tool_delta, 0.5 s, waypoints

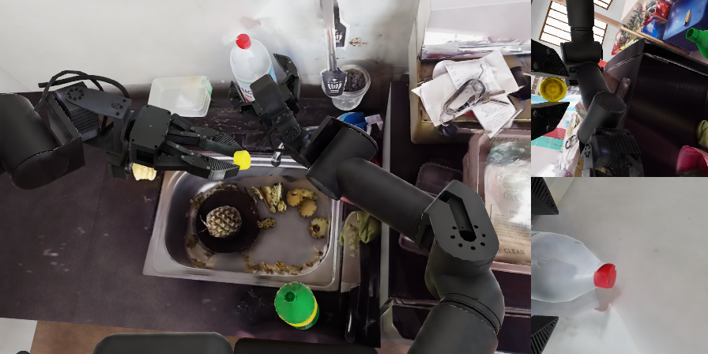R -182 780 567, -42 18 89, 89 -12 44, 103. L -173 616 272, 89 40 -21, 12 25 96, 28. Camera 1115, -18 92 36, 98 19 0

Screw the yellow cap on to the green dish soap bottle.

R608486437524540427500 L500500500500500500481
